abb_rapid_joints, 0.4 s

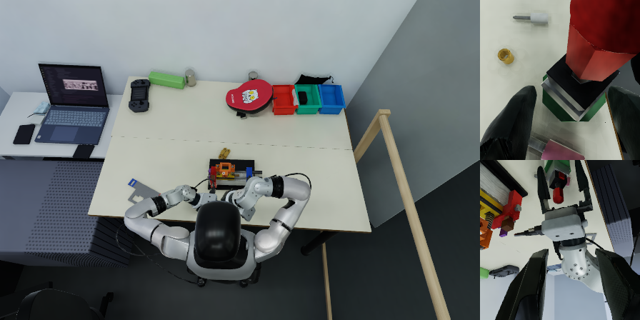R joints -93 -51 50 -35 -10 -53 70, 164 13 223, 22 47 -86, -89 46 2, 37. L joints -44 67 -68 -21 -32 14 -48, 191 48 46, -13 -70 -71, -98 19 0, 55. Camera -155 -40 1126, 48 0 -88, 3 -100 2
T_ROB_R: MoveAbsJ [-92.7,-51.4,50.4,-34.8,-10.0,-53.5,70.3], vmax, fine, tool0;
T_ROB_R: g_MoveTo 36.6;
T_ROB_L: MoveAbsJ [-44.2,67.0,-67.9,-21.3,-31.6,14.4,-47.8], vmax, fine, tool0;
T_ROB_L: g_MoveTo 54.7;

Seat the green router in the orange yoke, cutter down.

T_ROB_R: g_MoveTo 36.8;
T_ROB_L: MoveAbsJ [-44.5,66.5,-68.1,-21.0,-31.5,14.4,-48.2], vmax, fine, tool0;
T_ROB_L: g_MoveTo 12.1;
